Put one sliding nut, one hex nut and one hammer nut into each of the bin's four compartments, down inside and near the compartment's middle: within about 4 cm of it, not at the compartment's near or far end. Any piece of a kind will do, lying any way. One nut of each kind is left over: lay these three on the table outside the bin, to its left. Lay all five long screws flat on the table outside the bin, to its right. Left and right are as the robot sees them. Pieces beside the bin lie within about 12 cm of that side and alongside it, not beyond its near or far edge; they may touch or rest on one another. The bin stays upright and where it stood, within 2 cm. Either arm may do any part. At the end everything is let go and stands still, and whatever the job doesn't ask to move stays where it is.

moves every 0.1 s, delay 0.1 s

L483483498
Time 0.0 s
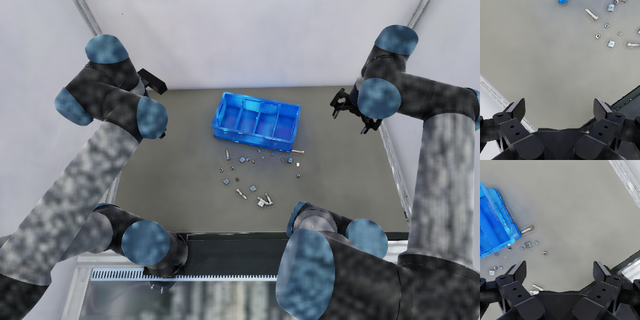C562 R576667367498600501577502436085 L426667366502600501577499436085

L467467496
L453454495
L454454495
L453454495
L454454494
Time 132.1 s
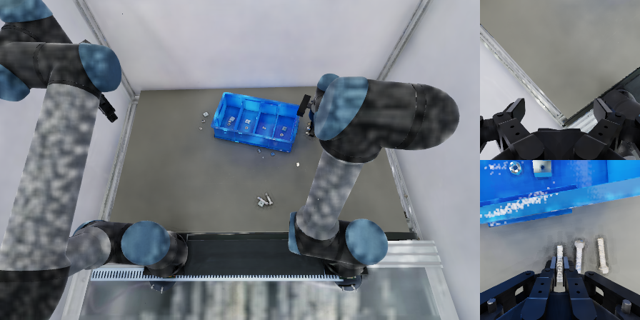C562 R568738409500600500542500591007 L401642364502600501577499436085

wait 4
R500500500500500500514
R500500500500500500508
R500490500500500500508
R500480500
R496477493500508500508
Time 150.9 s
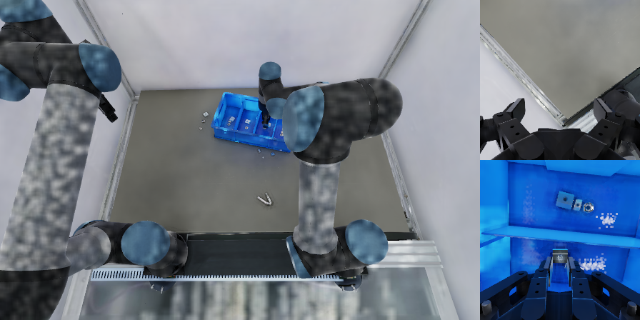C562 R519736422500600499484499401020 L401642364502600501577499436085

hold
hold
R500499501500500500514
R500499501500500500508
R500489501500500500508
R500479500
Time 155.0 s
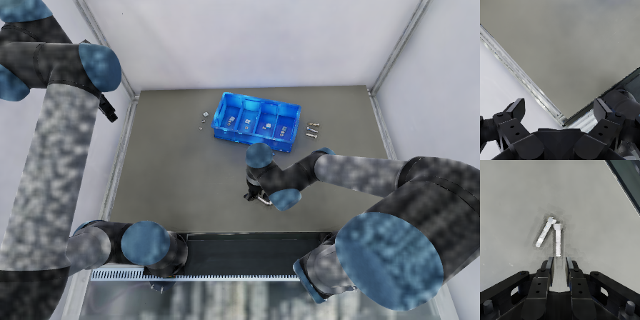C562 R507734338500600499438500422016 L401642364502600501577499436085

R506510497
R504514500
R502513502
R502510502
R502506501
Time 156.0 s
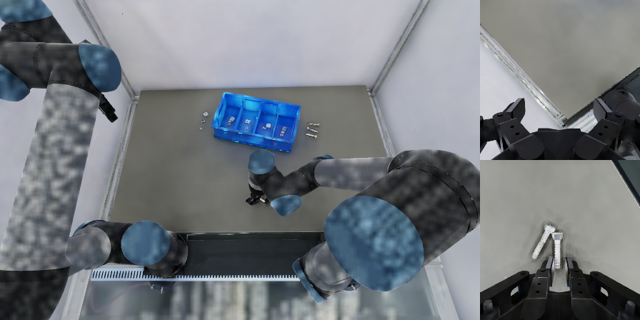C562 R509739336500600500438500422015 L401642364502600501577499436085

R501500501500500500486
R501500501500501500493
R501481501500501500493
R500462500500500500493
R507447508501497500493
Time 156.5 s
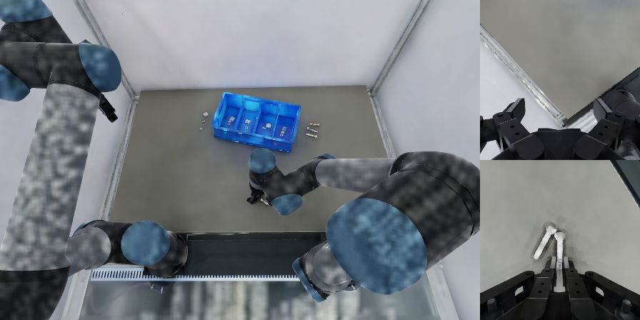C562 R509736337500600499437500422007 L401642364502600501577499436085

R514447516501494500493
R527450529501492500493
R533454536500492500493
R538458540500493500493
R538458540500493500493
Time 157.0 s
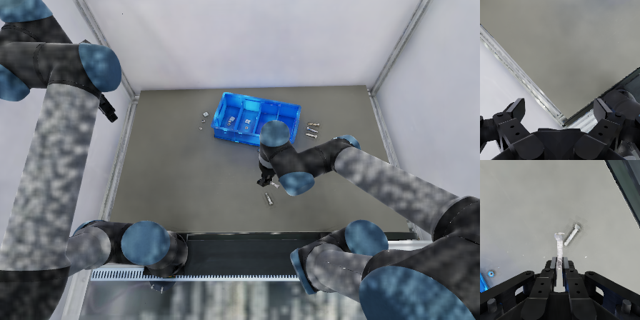C562 R521713348500600499446500416007 L401642364502600501577499436085

R538458540501492501493
R539457540501492501493
R539457540501492500493
R538457540500493500493
R524472526500495500493
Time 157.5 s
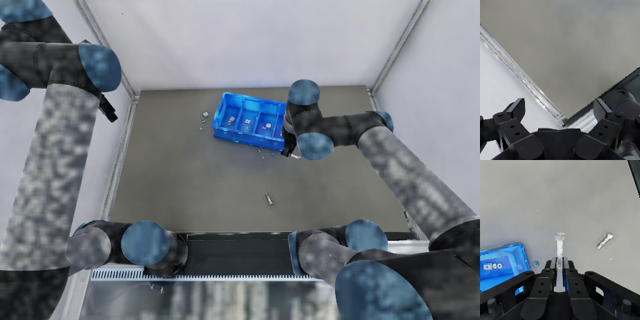C562 R538695366500600500456500410007 L401642364502600501577499436085

R511488512
hold
hold
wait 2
R502504505
R507515520
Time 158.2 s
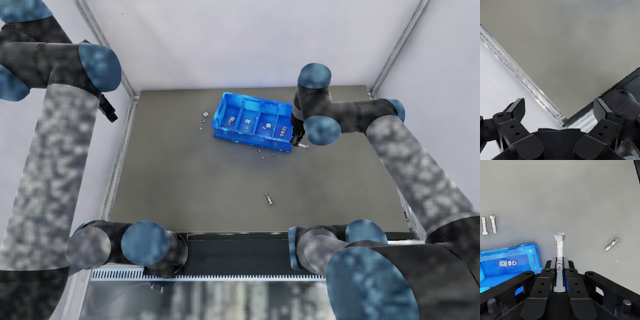C562 R540692369500600500458500409007 L401642364502600501577499436085

R514533539
R523552555
R530566561
R536575559
R537578550
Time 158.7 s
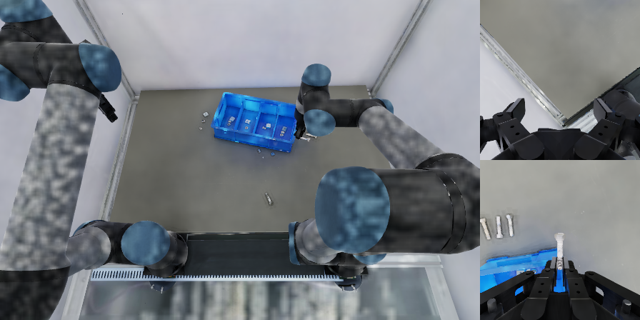C562 R550714391500600500458500409007 L401642364502600501577499436085

R536575539
R530563526
R521542514
R510519505
R503505501
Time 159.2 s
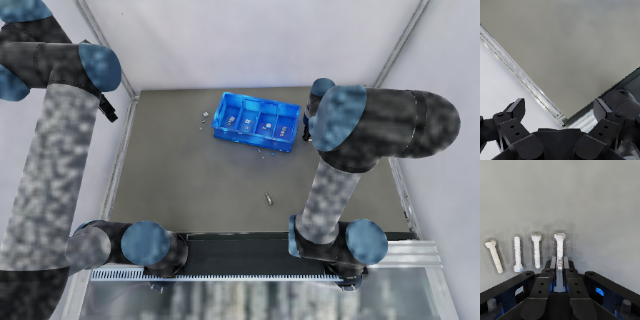C562 R562737403500600500458500409007 L401642364502600501577499436085

hold
hold
hold
R500501500500500500514
R500500500500500500508
R500490500500500500508
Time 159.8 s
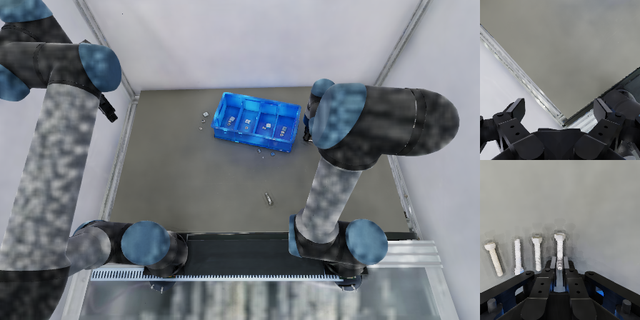C562 R562738403500600500458500409018 L401642364502600501577499436085

R500480499
R496470493500492500511
R492467487500484500511
R488465482501477500509
R487465481501476500500
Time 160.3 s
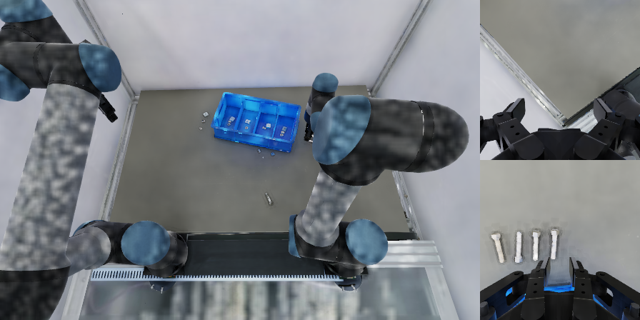C562 R561729400500600499469499405026 L401642364502600501577499436085

R486466480501476500500
R485466480500476500500
R485466480500476500500
R485466480500475500500
R489477487501484500500
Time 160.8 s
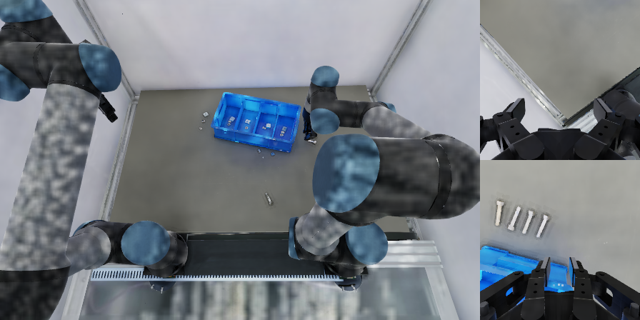C562 R555713390500600499509499400026 L401642364502600501577499436085

R493488494501492500500
R497498500
R497498500
R497498500
R497498500
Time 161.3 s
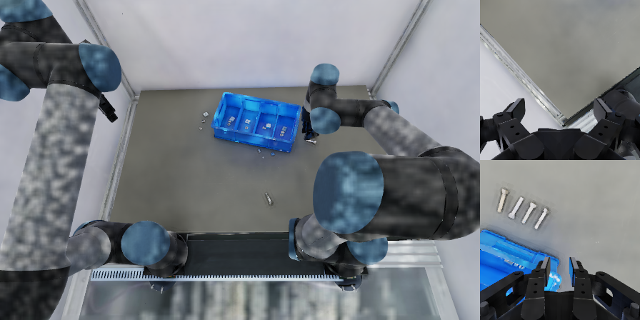C562 R554710389500600500515500401026 L401642364502600501577499436085

R498499500
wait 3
R498500499500498500500
R492503494500493500500
R484507487500486500500
R476511479500478500500
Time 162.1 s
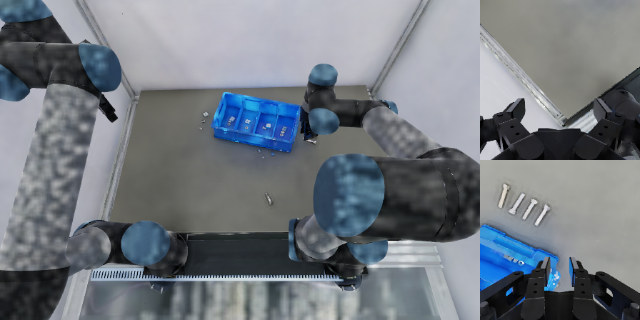C562 R551711387500600500523500403026 L401642364502600501577499436085

R470515472500472500500
R466517466500466500500
R463520459500462500500
R463521454500458500500
R464522450500456500500
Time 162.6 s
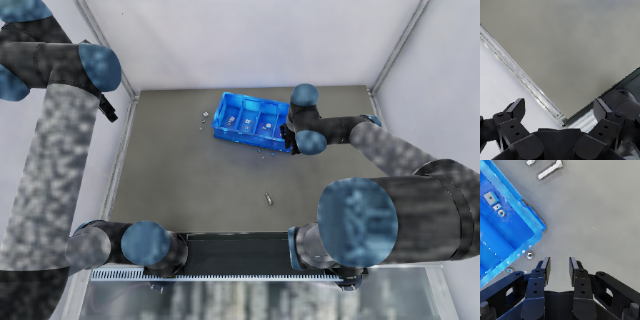C562 R538717374500600500564500423026 L401642364502600501577499436085

R467522447500455500500
R470522445500455500500
R475521445500456500500
R479519448500459500500
R484518452500462500500
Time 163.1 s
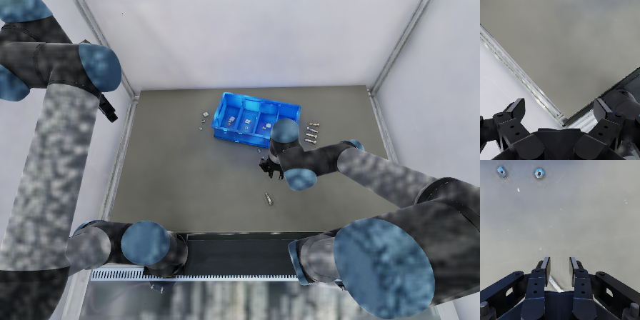C562 R523727348500600500599500488026 L401642364502600501577499436085

R488516457500467500500
R492513464500472500500
R495509472500479500500
R498506482500487500500
R500504491500494500500
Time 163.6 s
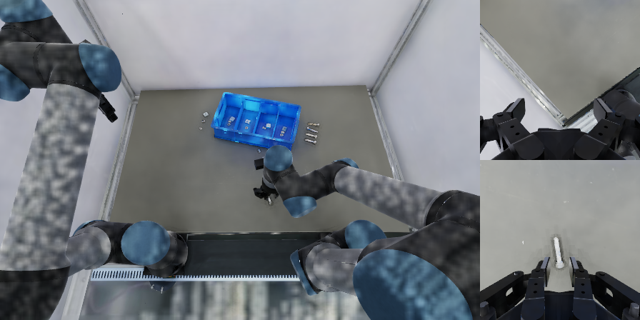C562 R520732334500600500597500526026 L401642364502600501577499436085

R500502497
hold
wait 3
R499504503
R498506506
R497508509
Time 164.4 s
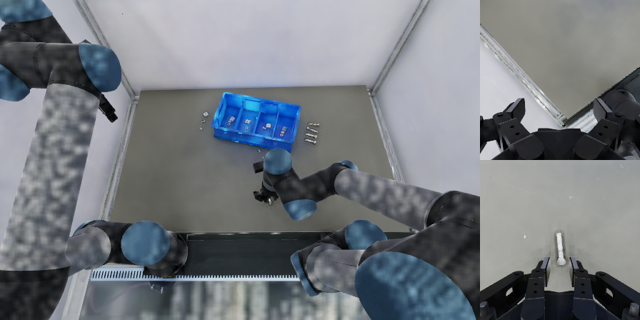C562 R519733334500600500596500529026 L401642364502600501577499436085

R497508510
R499511508
R500514505
R501512502
R501509501
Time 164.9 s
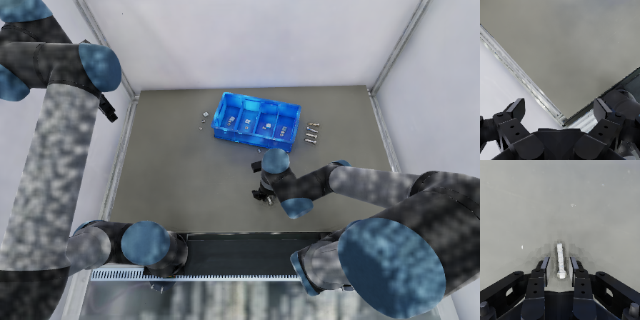C562 R518738336500600500595500530026 L401642364502600501577499436085

R501505501
R501504501
R501502501
hold
R501500500500500499474
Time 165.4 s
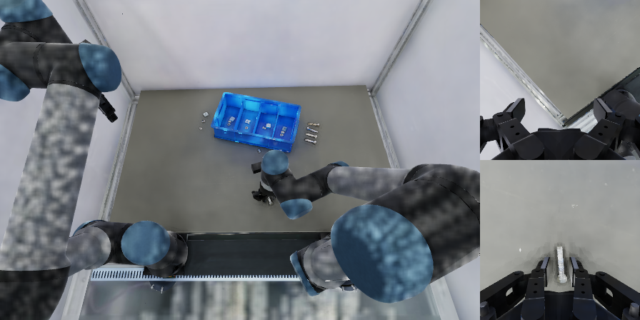C562 R518739336500600500595500530026 L401642364502600501577499436085

R501500500500500499474
R501500500500500500476
R500500500499500500491
R500489500500500500493
R500478500500500500493
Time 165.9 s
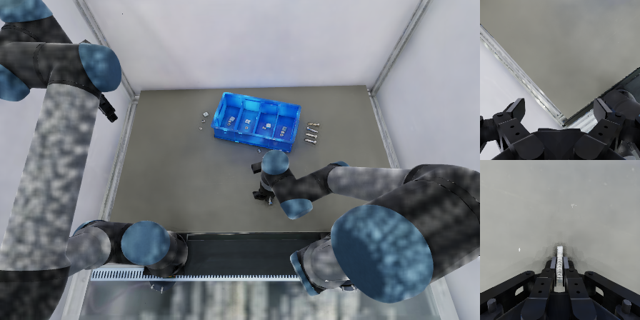C562 R518739336500600500595500530007 L401642364502600501577499436085

R508463510501492500493
R515458520500483500493
R526458534500477500493
R530462541500476500493
R534465545501477500493
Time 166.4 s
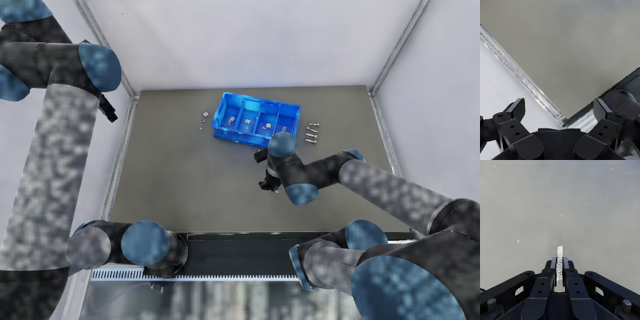C562 R526723345500600499586501551007 L401642364502600501577499436085

R534465545501476500493
R535465544501477500493
R535465545500477500493
R535465545500477500493
R535465545500477500493
